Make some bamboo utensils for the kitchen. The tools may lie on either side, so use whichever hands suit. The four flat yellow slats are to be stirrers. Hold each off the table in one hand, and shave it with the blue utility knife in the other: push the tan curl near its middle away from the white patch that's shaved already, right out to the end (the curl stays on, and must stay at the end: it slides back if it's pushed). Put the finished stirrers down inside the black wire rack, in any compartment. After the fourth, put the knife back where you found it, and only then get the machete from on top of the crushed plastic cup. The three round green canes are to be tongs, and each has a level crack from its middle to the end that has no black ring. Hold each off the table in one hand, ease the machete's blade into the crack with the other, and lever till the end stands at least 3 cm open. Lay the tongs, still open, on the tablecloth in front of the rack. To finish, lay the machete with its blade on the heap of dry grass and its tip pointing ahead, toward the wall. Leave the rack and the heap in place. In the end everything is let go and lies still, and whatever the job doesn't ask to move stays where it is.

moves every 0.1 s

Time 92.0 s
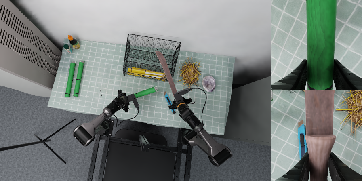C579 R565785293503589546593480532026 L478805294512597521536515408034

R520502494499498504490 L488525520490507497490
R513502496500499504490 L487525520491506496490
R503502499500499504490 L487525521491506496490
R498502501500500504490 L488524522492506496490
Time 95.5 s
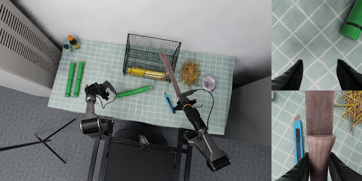C579 R571786291499590545593484534026 L443814308522597511563495422047

L459494507501485501500
L458495508501485501500
L458495508500485501500
L457496508500485500500
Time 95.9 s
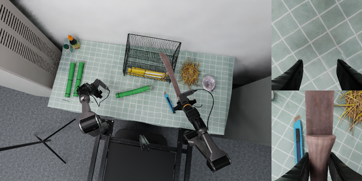C579 R571786291499590545593484534026 L430813310519597516577495436047

L457496507500484500500
L457496507500484500500
L457495507500484500500
L457495507499484501500
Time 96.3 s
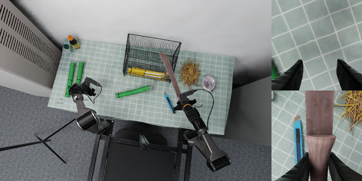C579 R571786291499590545593484534026 L414812313516597520588495454047

L457495507499483501500
L457496506499483501500
L458496506500484500500
L461496505500486500500
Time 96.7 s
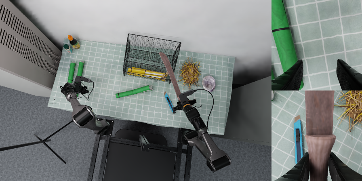C579 R571786291499590545593484534026 L402812315512597522595495470047

L470496504500489500500
L475496503499491500500
L479496503499492501500
L481496502499493501500
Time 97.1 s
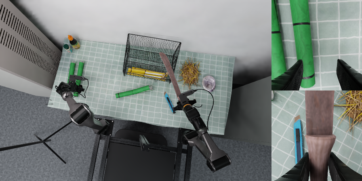C579 R571786291499590545593484534026 L393812316509597523598495483047

L484496502500495501500
L486496502500496501500
L489496501
L489496501500497500500
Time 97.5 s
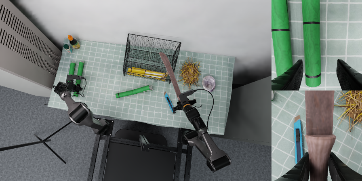C579 R571786291499590545593484534026 L389812317508597524599495488047

L489496501499497500500
L488496501499497501500
L490496501500497501500
L493496500
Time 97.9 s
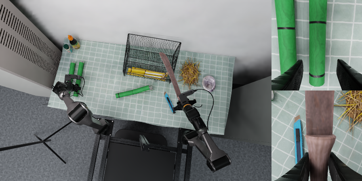C579 R571786291499590545593484534026 L387812317507597524599495491047

L495496500
L496496501
L496497501
L496496501
L497497501
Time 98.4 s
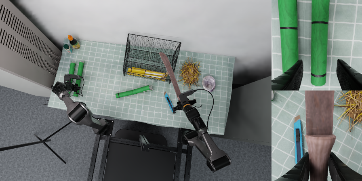C579 R571786291499590545593484534026 L386811317507597524600495492047

L499498500
hold
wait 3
L500505498499501500500
L499511495498501500500
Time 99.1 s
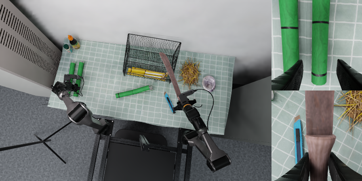C579 R571786291499590545593484534026 L385811317507597523600495492047

L499522491496502500500
L499531486494502501500
L500534486495502501500
L500533488496502501500
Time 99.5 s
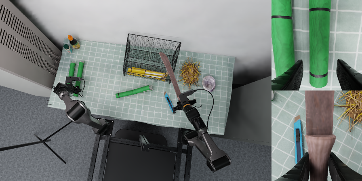C579 R571786291499590545593484534026 L386819313508598518599494491047

L499529493
L499526496
L500521498
L501517499
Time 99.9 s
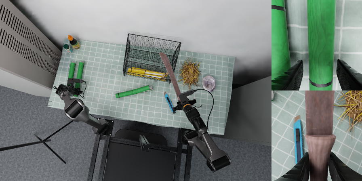C579 R571786291499590545593484534026 L385827312507598516599495489047

L502511499
L502507499
L502505499
L502504499
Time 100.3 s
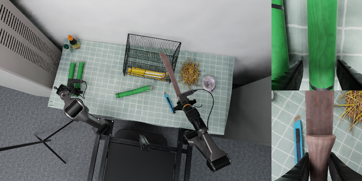C579 R571786291499590545593484534026 L385828312507598516599495489047

L502504499500500500460
L502503499500500500460
L502503499500500500467
L502503499500500500467
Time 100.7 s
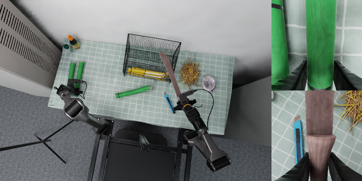C579 R571786291499590545593484534026 L385828312507598517599495489034

L502503499500500500467
L501495496502500500490
L501487493504500499490
L503475489507501499490
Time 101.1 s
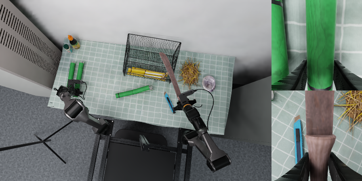C579 R571786291499590545593484534026 L385827311507598519599495489034

L504462487510502499490
L504466491509502500490
L514469493507506501490
L523472493506510501490
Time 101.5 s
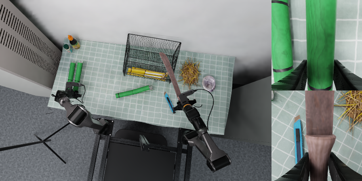C579 R571786291499590545593484534026 L387818307507596527599497486034

L532474493505514502490
L537476494504516503490
L539477494503517504490
L540478495503517504490
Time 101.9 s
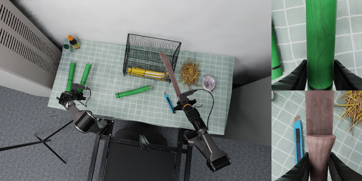C579 R571786291499590545593484534026 L396812305508595529596500472034

L540478495503517504490
L540479494502518504490
L540480493502518504490
L540481492502518504490
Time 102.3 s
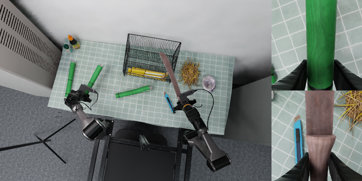C579 R571786291499590545593484534026 L411805303510595530588506454034

L541483492502516504490
L541485492502515504490
L542489491501513503490
L542492491501511502490
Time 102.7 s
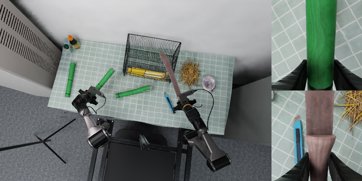C579 R571786291499590545593484534026 L424801301511595531579511439034

L541494491501510502490
L541495491501509502490
L541495491501509503490
L540495491502508503490
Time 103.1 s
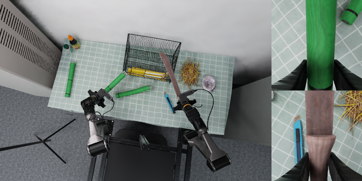C579 R571786291499590545593484534026 L438800297512595529570513430034

R496500502 L540495491502508503490
R492501504 L539494493503508502490
R483501508 L538494495504507502490
R477501513 L538493496504507502490
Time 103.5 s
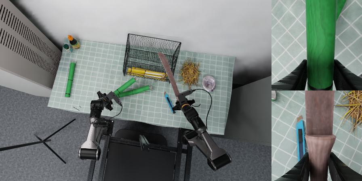C579 R569787291499590544593485534026 L450800294513595528562514423034

R471500517 L539493496504507502490
R468499519 L539493497505507502490
R468499519 L540492499505507502490
R469500518 L541490500505507501490
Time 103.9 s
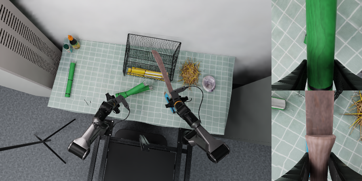C579 R558787296499590544593484534026 L463800290512595527552518416034

R477500514 L542489501505507501490
R484500511 L539490502505506500490
R491499508 L531491503505505499490
R495499506 L526491503505504499490
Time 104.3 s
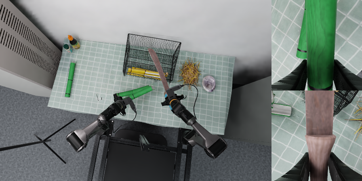C579 R553788298499590544593484534026 L474800289511596527545520413034

R497498504 L524490503505504498490
R499498504 L523490504504503498490
R499498503 L520491504504503498490
R500499503 L518491504503502498490
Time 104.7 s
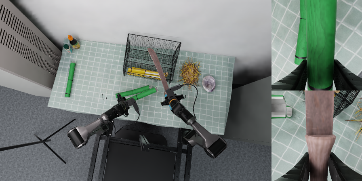C579 R553788298499590544593485534026 L479800288511595528541521411034

R500499503 L515491505503502498490
R500499503 L515491505503502498490
L514492504503502498490
L515492503504502498490
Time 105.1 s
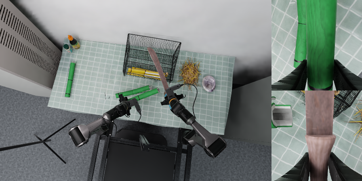C579 R552787299499589545593484534026 L481800288511595528539522411034

L513492504504501498490
L510491505503501498490
L508491505503500497490
L507492505503500497490
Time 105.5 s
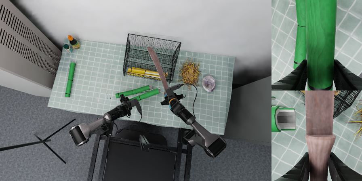C579 R552787299500589545593484534026 L483800288511595529539522411034

L507492505503500498490
L507492505503500498490
L506493504502501498490
L503496502
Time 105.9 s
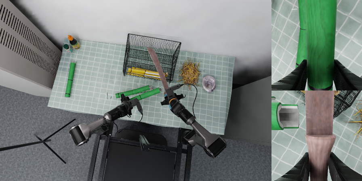C579 R552787299500589545593484534026 L484798289512595530539524411034

L501498501
hold
hold
R497504497
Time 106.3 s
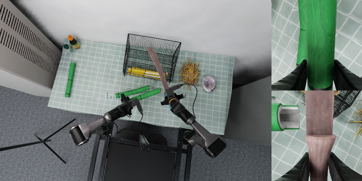C579 R552787299500589545593484534026 L484798289512594530538524411034

R494507495
R491513493
R490519492
R492521495
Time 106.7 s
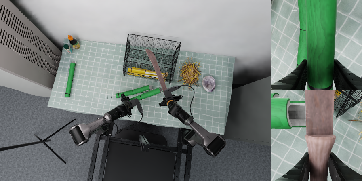C579 R550791297500589545593483533026 L484798289512594530538524411034

R495520499
R498515501
R499512501
R499508500
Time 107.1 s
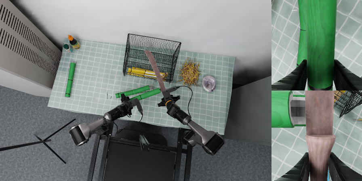C579 R549794298500589545593483533026 L484798289512594531538524411034

R499507499
R497507498
R495508496
R492508495
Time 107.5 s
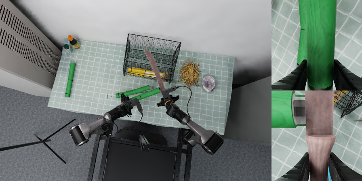C579 R547795298500589546593483533026 L484798289512594530538524411034

R491507495
R487505493
R483503491
R480500490
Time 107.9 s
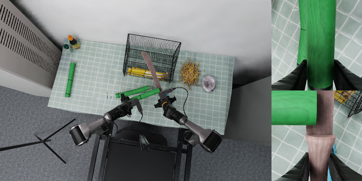C579 R542796296499589546593484534026 L484798289512594531538524411034

R481498490
R489491490500502498490
R496485491500502496490
R502480492501503495490
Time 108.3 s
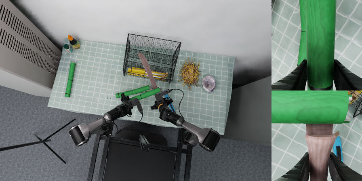C579 R538793293501589546593482533026 L485797290514594531538524411034

R504477493502502495490 L498502499
R504479493502501496490 L498502499
R504481495502501496490 L498502499
R504487497 L498502499
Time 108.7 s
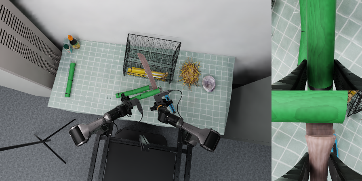C579 R537788291506588546592477532026 L485797290514594531538524411034

R505491499 L498502499
R505494500 L499502499
R504495500 L499502499
R504495500 L499502499
R504495500 L499502499
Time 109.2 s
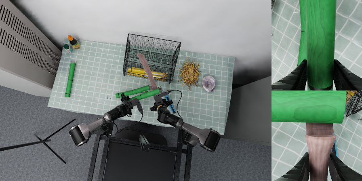C579 R537787290506588547592477532026 L485797290514594531538524411034

R503496501
R502497501 L499501499
R501498501 L498501500
L498501500
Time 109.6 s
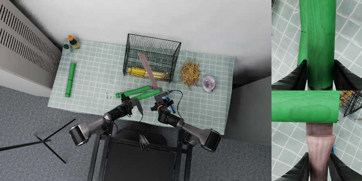C579 R538787290507588547592476531026 L485797289514594531538524411034

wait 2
R504499502
R509499503500500501490
R518500507499499502490
R525501510
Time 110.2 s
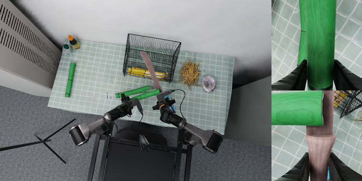C579 R542785292506587548593477530026 L484797289513594531538524411034

R530504509498498502490
R532506506497498502490
R533507500496498503490 L501505501498501498490
R533507496496497503490 L499511502496502498490
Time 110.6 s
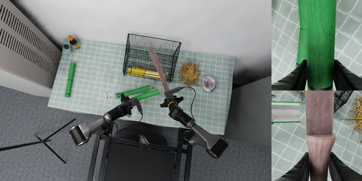C579 R554784295504588548593479530026 L483799289512595529538523410034

R533507491497497503490 L496521504491504498490
R532507489497497503490 L495528506488506498490
R530507489498497503490 L494532507486508497490
R527506490498497503490 L495533507486508496490
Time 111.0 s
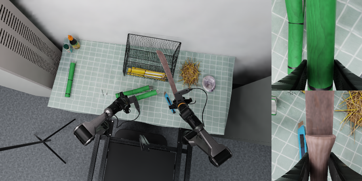C579 R567785293503589546593481531026 L480808289513598513533508406034

R519505492498497503490 L496533506488507496490
R512505495498498503490 L497533506490506497490
R503505498499498503490 L498533505494504497490
R497505499499498503490 L500534504497502498490
